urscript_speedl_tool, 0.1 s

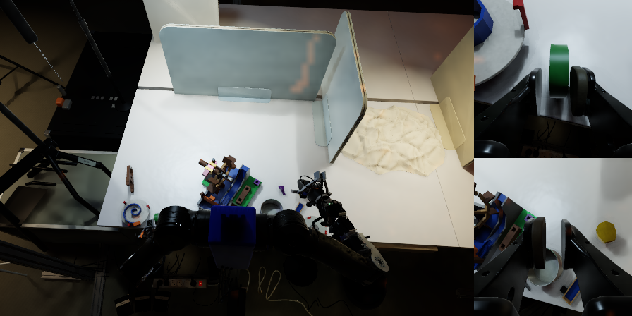R 268 1035 457, -27 58 77, 94 34 7, 15. L -343 1259 371, -13 50 86, 99 0 14, 28. Camera 1278, 1 88 48, 100 -1 0

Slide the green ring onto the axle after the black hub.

speedl(in_tool([0.000, 0.000, 0.000, 0.00, 0.00, 0.00]), a=5) # right
rq_move(211) # right
speedl(in_tool([0.002, -0.001, -0.006, -0.01, -0.01, 0.02]), a=5) # left
rq_move(255) # left
